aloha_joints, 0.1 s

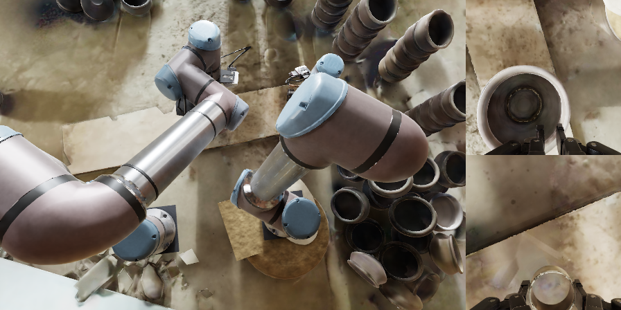R joints 55 -72 132 -149 -90 -17, 421 -366 110, -1 0 -100, 30 95 0, 53. L joints 47 -82 114 -113 -97 -120, 398 -4 251, -20 2 -98, -96 21 20, 17. Camera 77 4 1119, 16 -8 -98, -12 -99 6
[0.822, -1.424, 1.981, -1.966, -1.701, -2.090, 0.19, 0.957, -1.262, 2.311, -2.602, -1.570, -0.303, 0.60]

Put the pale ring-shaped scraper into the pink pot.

[0.997, -1.588, 2.082, -1.962, -1.738, -1.915, 0.37, 1.113, -1.465, 2.312, -2.403, -1.568, -0.146, 0.13]
